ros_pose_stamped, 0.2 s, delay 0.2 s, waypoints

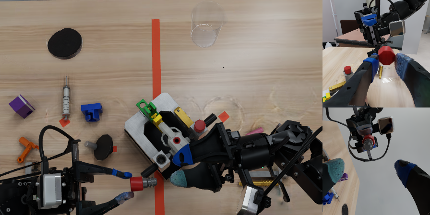R 210 -29 233, -21 97 12, 25 -6 97, 69. L 190 42 236, 8 -98 18, -100 -9 -1, 21. Camera 129 -4 816, 30 -1 -95, -4 -100 0
right_pose: {position: {x: 0.2101, y: -0.0288, z: 0.2333}, orientation: {x: -0.009, y: -0.664, z: -0.729, w: 0.164}}
right_gripper: {position: 0.0691}
left_pose: {position: {x: 0.1901, y: 0.0420, z: 0.2362}, orientation: {x: 0.469, y: -0.435, z: 0.568, w: 0.518}}
left_gripper: {position: 0.0206}

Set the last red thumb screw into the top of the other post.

right_pose: {position: {x: 0.2157, y: -0.0596, z: 0.2159}, orientation: {x: -0.145, y: -0.642, z: -0.724, w: 0.205}}
right_gripper: {position: 0.0704}
left_pose: {position: {x: 0.2012, y: 0.0333, z: 0.2252}, orientation: {x: 0.545, y: -0.500, z: 0.498, w: 0.453}}
left_gripper: {position: 0.0000}
